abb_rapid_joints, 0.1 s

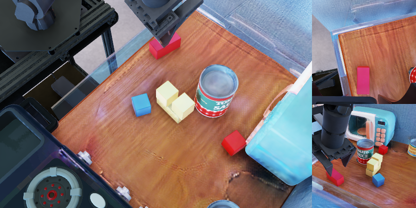R joints 20 79 54 -51 -19 -53, 229 109 69, 10 39 -92, 97 -24 1, 55. Camera 491 -186 552, -30 34 -89, 75 66 0
MoveAbsJ [20.4,79.4,54.2,-50.7,-19.1,-53.0], vmax, fine, tool0;
g_MoveTo 55.2;

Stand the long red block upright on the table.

MoveAbsJ [22.9,83.1,50.1,-42.4,-18.5,-50.6], vmax, fine, tool0;
g_MoveTo 54.6;
